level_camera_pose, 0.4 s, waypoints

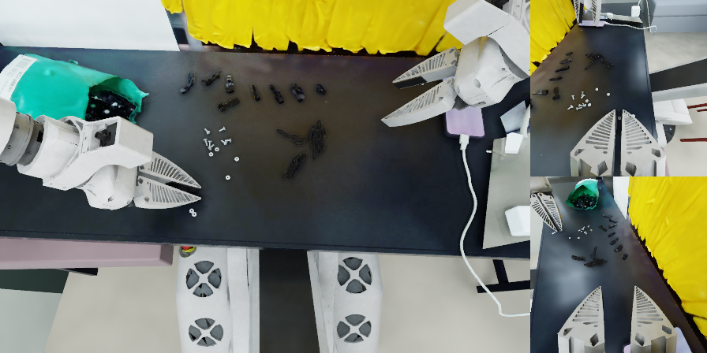R 217 479 324, -46 87 18, 36 0 93, 69. L -127 530 181, 56 83 4, 6 1 -100, 11. Camera 549, -1 93 37, 100 1 0
R554620331454587518536500593069 L468632295556583504506501400011

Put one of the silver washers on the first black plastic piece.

L468633295556583504506500400013
